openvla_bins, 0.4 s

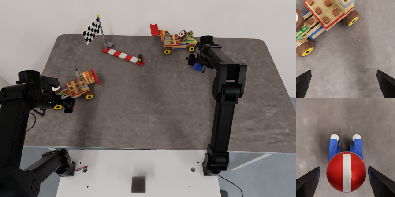R 297 -197 1037, 10 4 99, 98 18 -11, 64. L -361 23 757, 8 11 99, 98 17 -10, 88. Camera 836, 1 -52 -86

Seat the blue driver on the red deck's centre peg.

128 128 131 129 128 128 65 128 128 128 128 128 128 255
